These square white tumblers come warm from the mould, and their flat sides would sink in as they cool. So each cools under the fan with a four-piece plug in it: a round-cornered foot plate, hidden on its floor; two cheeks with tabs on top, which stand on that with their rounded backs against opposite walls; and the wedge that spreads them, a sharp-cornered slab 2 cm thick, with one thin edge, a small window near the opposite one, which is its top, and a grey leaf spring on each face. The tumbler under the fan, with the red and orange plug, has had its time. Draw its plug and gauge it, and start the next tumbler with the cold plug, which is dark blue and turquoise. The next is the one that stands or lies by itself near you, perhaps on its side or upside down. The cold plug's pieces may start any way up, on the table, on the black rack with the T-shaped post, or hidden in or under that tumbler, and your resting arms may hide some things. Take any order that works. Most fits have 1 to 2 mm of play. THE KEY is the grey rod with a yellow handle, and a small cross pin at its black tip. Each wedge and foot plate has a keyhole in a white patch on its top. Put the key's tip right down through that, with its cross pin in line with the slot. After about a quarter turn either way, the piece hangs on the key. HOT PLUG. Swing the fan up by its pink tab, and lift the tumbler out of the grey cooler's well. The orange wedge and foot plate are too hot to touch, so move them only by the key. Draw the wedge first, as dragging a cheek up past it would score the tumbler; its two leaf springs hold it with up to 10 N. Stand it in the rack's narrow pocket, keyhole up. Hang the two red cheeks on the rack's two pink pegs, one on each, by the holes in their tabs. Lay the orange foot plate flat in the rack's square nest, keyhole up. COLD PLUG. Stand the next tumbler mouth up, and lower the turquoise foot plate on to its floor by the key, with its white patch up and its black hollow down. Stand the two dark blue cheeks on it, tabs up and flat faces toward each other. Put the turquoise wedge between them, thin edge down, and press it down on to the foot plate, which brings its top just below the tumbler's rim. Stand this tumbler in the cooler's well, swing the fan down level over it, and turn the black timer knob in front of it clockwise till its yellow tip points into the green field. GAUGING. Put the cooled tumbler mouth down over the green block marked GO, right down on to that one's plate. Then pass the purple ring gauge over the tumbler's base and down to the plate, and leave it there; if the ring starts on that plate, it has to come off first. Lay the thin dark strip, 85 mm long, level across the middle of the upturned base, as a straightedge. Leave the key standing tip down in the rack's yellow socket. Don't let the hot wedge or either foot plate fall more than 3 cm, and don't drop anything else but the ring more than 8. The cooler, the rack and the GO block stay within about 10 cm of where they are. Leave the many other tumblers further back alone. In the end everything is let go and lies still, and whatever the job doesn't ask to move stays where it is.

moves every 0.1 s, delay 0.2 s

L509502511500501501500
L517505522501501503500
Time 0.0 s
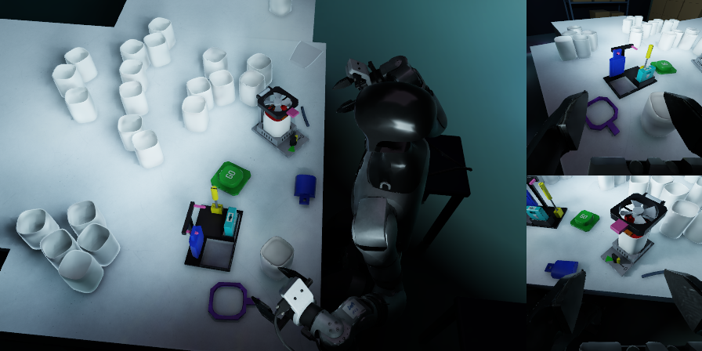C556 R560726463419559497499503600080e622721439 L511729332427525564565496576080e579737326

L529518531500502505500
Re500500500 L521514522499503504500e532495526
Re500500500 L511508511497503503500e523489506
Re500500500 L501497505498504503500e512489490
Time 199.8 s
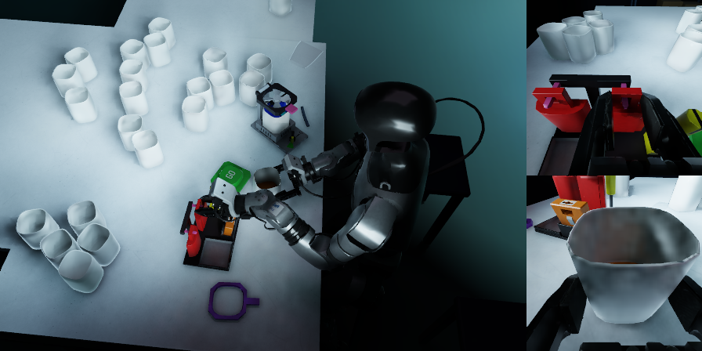C556 R512764414408531475474500597072e596734442 L467746388407533515515498599028e544742354

R499499500500496500490 L499500499500499500514
R499498500500492501490 L500500500500499500512
R499498500500483501490 L500500500500499500508
R499497500500477501490 L501502500
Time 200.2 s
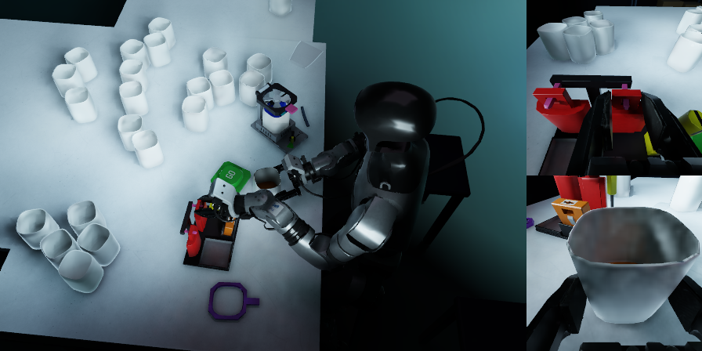C556 R512764414409531473472500596072e595734442 L467746388407533515515498599034e544742354

R499497502500474501490 L505499499
R499497503499474500490 L509496499
R499498503499474501490 L519491499
R499499504499474501490 L527489499
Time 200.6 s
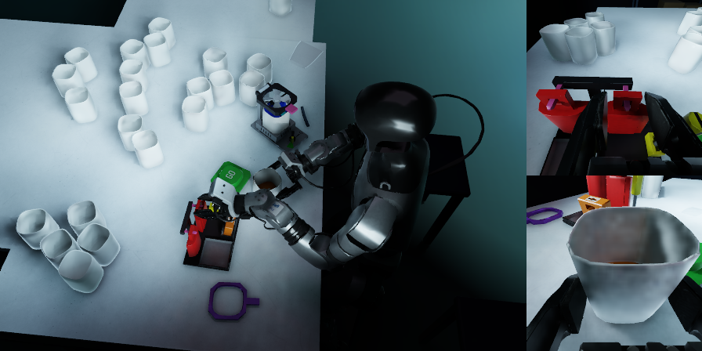C556 R512764413420532449446499584072e591731447 L467745388406532514514498599039e545742354

R499500504499480501490 L532490501500501499490
R500500503499485501490 L533492503500502499490
R500500503499492501490 L522496504500502500494
R499500504 L511498503
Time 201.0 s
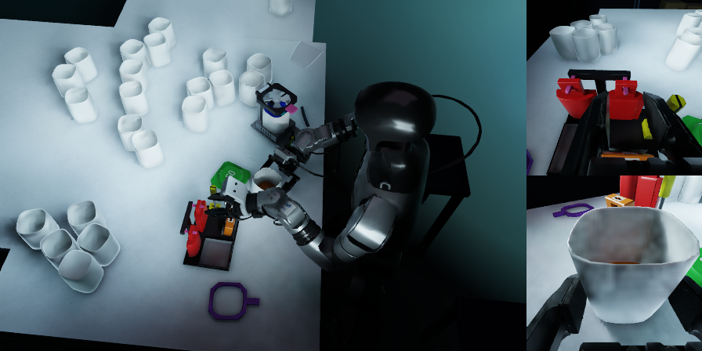C556 R512764413439531427424500565072e583729448 L475741386406533512513499599032e549743354

R498500504 L504500503
R498500504 L503502501
R498500504 L503503501
R498500504 L503503501
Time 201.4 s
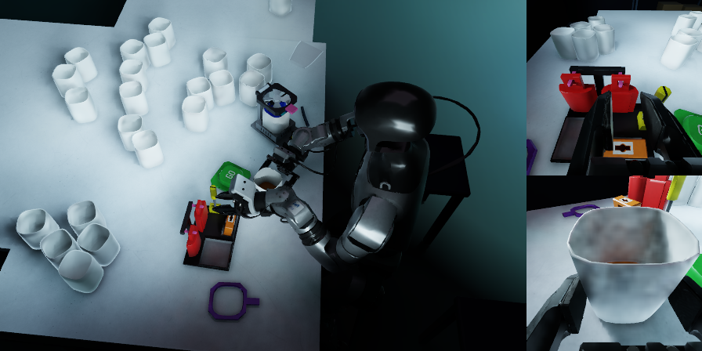C556 R513764412443529424420500560072e580729447 L479740387406532514514499599029e551744354

R498500504 L502502501
R498500503
R499500503
R499500502
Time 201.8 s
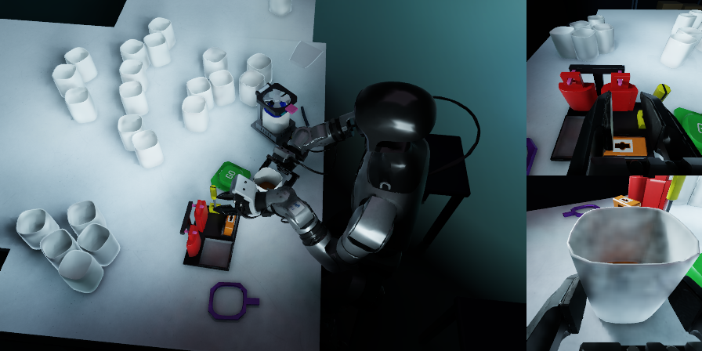C556 R513764412443529423420500560072e580729447 L479740387406532514514499599029e551744354

R499500502
hold
hold
hold
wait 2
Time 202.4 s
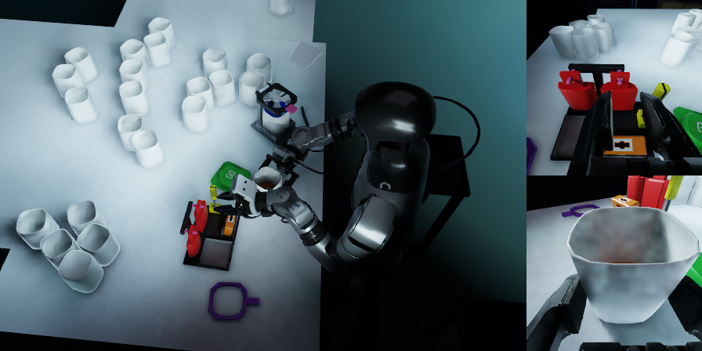C556 R512764413443530424420500560072e580729447 L480741387406532514514499599029e551744354

L500499503e498499501
L500497509501501500500e494498501
L501495518502503500500e488496501
L502494526503504499500e483494500
L503496528503504498500e478492500
L505500528502503495500e476490500
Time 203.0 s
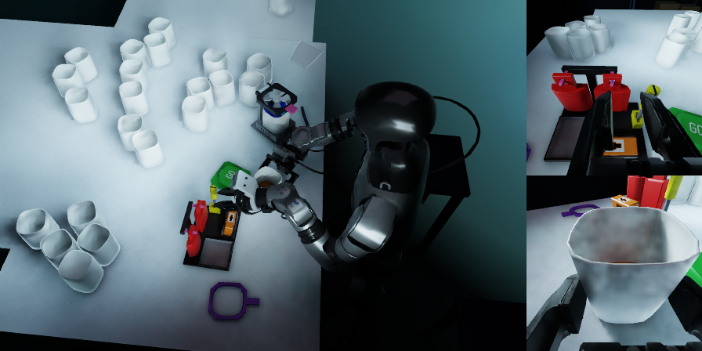C556 R512764413443530424420500560072e580729447 L480739391407532516516498599029e549743354

L506506522500500493500e476489500
L507511515497498490500e476488500
L506514507495496489500e479488500
L504515501494495490500e481488500
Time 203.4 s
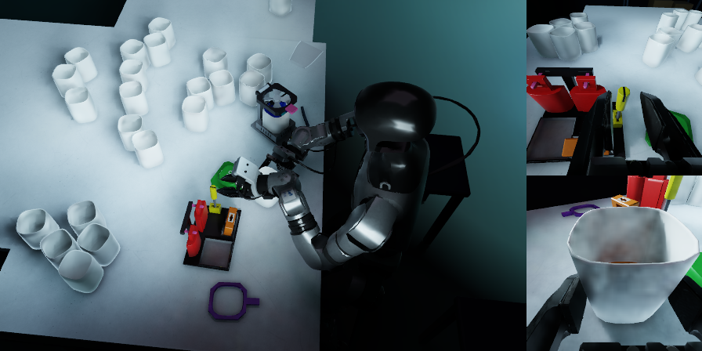C556 R512764413443530424420500560072e580729447 L482739400409536519518496598029e541740354

L502513497495494491500e486490499
L500509495496495494500e490493500
L499503496498496497500e495496500
L497499497
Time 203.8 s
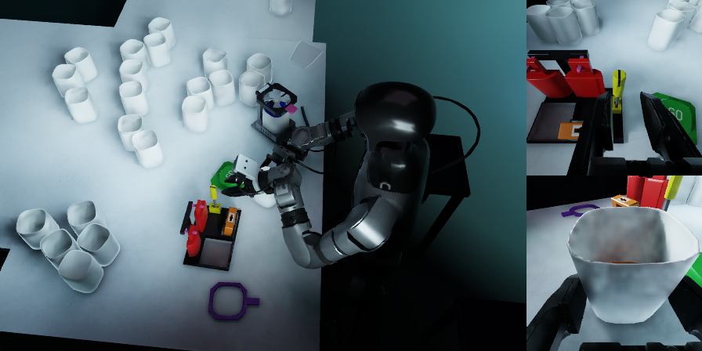C556 R512764413443530424420500560072e580729447 L484744401413547512515501599029e535737354

L496497498
L495497497
L495496497
L496496498
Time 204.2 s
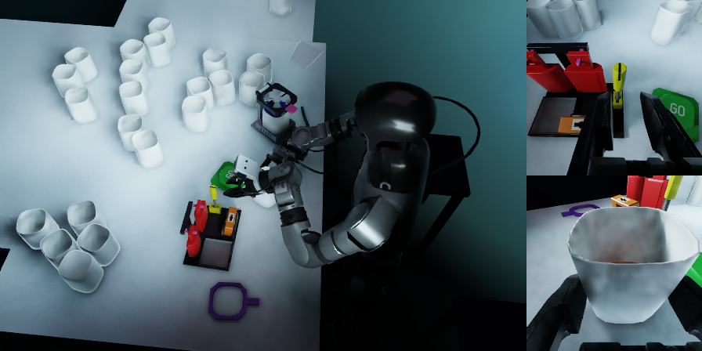C556 R512764413442530424420500560072e580729447 L485745401414550510513503599029e534736354

L497497499
L498499499
hold
hold
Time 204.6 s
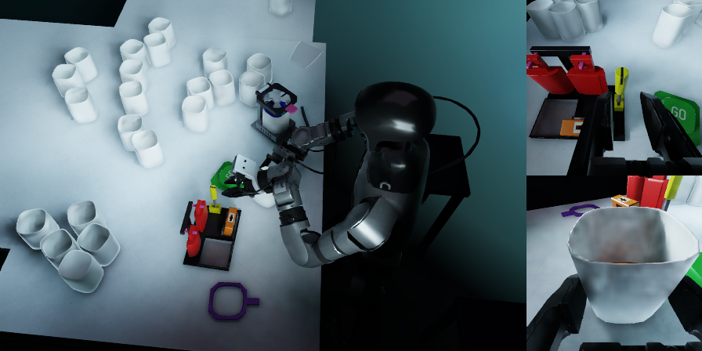C556 R512764413442530424420500560072e580729447 L484744400413549509512502599029e534736354

hold
L492504500
L485508499
L479511499
L478511500
L482509501
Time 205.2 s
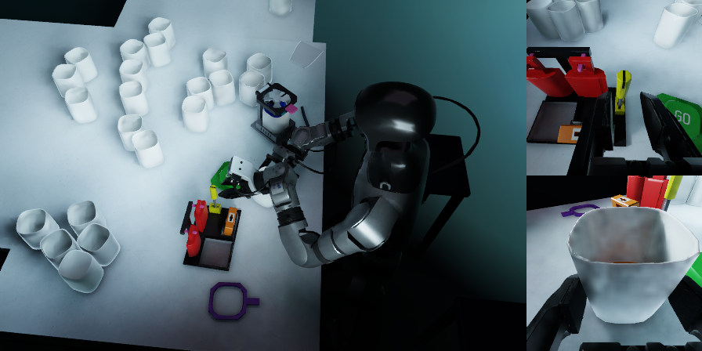C556 R512764413442530424420500560072e580729447 L481746400413549509512502599029e533735354

L486507500
L492504500500500501478
L496501500500500501478e502502503
L498499500500500501488
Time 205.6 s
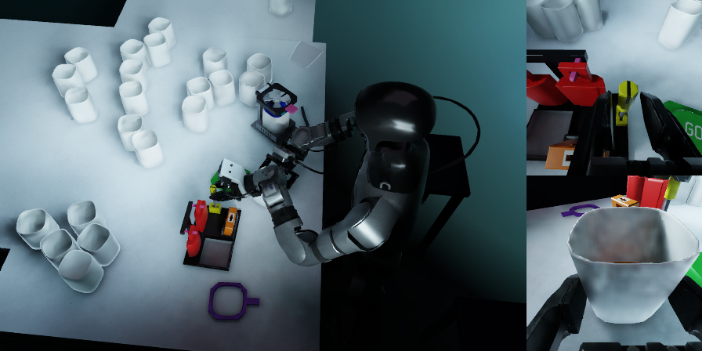C556 R512764413442530424420500560072e580729447 L475749401414550509512502599024e532734354

L498499499500500500492
L499499499500500500492
L500499499500500501492
hold
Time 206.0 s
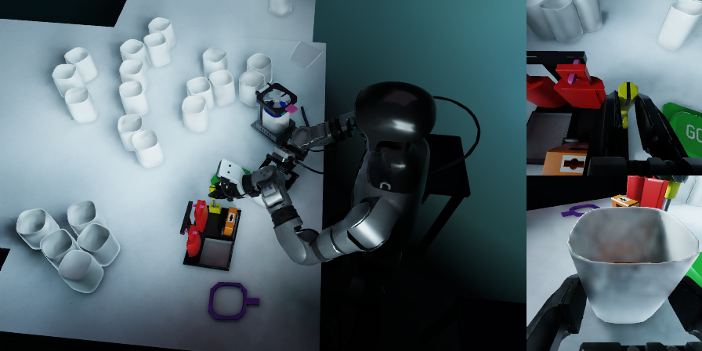C556 R512764413442530424420500560072e580729447 L474749401413549509512502599016e532734355

hold
hold
hold
L499491500
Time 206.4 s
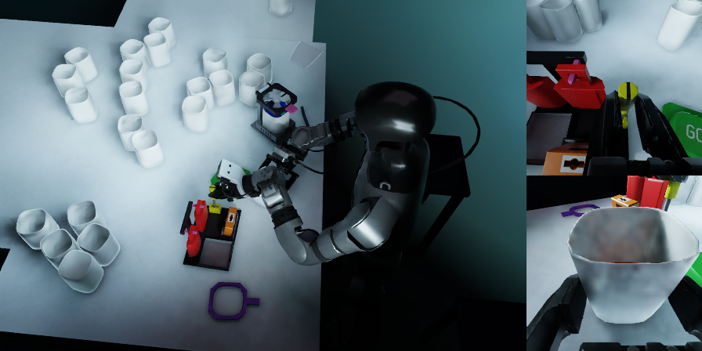C556 R512764413442530424420500560072e580729447 L475749401413549510512502599016e532734355

L499482500
L499470500
L500464500
L500467506499511499490
L501474513499523498490
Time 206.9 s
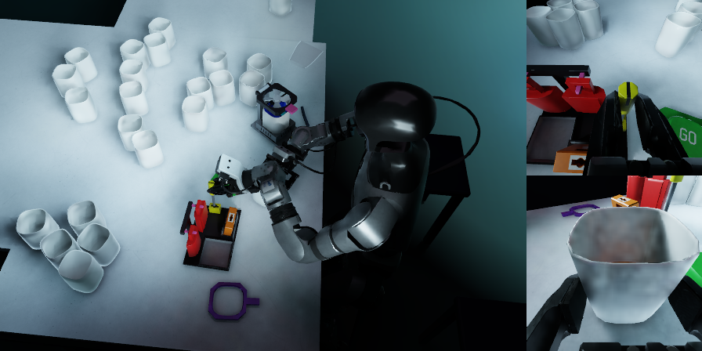C556 R512764413442530424420500560072e580729447 L474742401413548509512502599016e530732355

L505480518499536498490
L512482523500543497490
L519485523499547497490e486477473
L524487523499548496490
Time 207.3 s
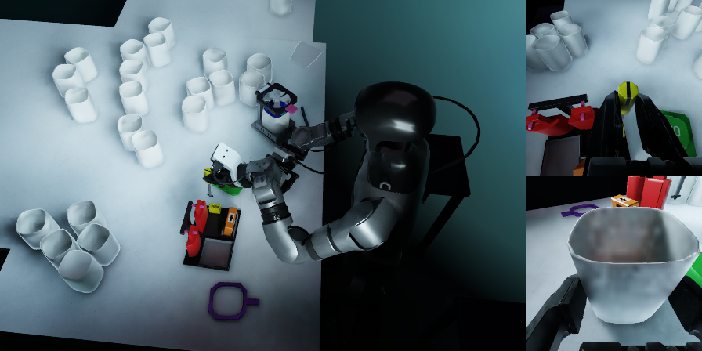C556 R512764413442530424420500560072e580729447 L473732404417547531538504593016e524726351

L527490519499547497490
L528491515499546498490
L533494514499546497490
L533492512500546497490
